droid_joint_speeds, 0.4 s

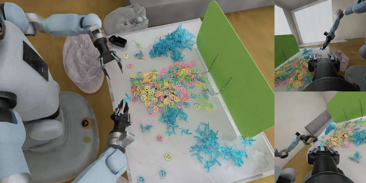R joints -127 -22 53 115 104 12 -29, 377 -84 145, 30 89 -33, 67 -45 -59, 21. L joints 64 -48 -25 -113 -24 5 61, 365 53 170, 22 -95 -23, -97 -18 -17, 64. Camera 344 -481 1005, 11 45 -89, 97 -23 0

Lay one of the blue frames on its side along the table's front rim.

[-0.50, -0.21, 0.23, -0.22, 0.39, 0.26, -0.48, 0.90, -0.43, -0.14, 0.30, 0.36, -0.01, -0.29, 0.34, 0.38]
